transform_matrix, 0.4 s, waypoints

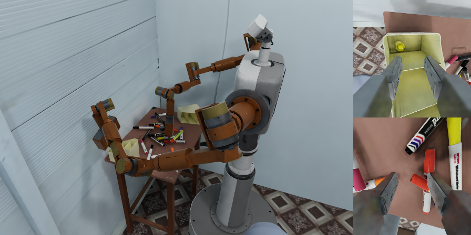R 384 -28 61, 3 4 -100, 34 -94 -3, 32. L 612 189 108, 0 -30 -96, 0 -96 30, 24. Camera -75 994 971, 31 -77 -56, -93 -37 0
right matrix: 0.940 0.339 0.033 0.384 0.338 -0.940 0.043 -0.028 0.046 -0.029 -0.999 0.061; gripper: 0.032
left matrix: 1.000 0.004 -0.003 0.612 0.003 -0.955 -0.295 0.189 -0.004 0.295 -0.955 0.108; gripper: 0.024

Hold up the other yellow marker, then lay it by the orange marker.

right matrix: 0.805 0.593 -0.005 0.407 0.593 -0.805 0.000 -0.093 -0.004 -0.003 -1.000 0.063
left matrix: 1.000 0.004 -0.002 0.613 0.003 -0.955 -0.295 0.189 -0.003 0.295 -0.955 0.108; gripper: 0.022
